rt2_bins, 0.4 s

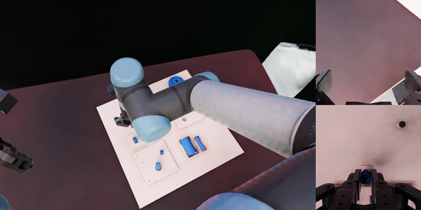R 469 5 45, 0 0 -100, 25 -97 0, 12. L 331 254 319, 3 -3 -100, -64 -77 0, 85. Camera 143 4 759, 46 -11 -88, -22 -98 0

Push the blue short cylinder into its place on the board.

0 128 128 125 128 128 128 255 128 128 128 128 128 128 0
